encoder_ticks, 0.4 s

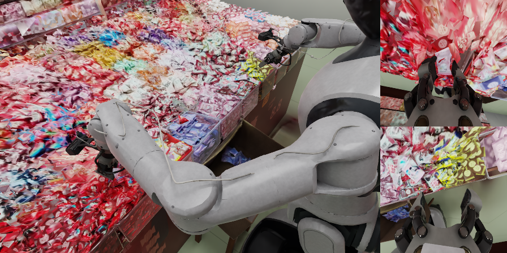R joints 32 6 -29 -117 -3 38 50, 419 -467 264, 56 -15 -82, -26 -96 0, 90. L joints 11 -39 -19 -67 9 32 -72, 550 419 216, 24 8 -97, 33 -94 0, 33. Camera 41 650 882, 44 -58 -69, -79 -61 0
2414,2121,1718,713,2015,2478,2613,90,2176,1609,1829,1288,2151,2409,1231,33

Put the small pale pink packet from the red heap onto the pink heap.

2414,2121,1718,713,2015,2478,2613,90,2164,1614,1829,1281,2154,2412,1215,1
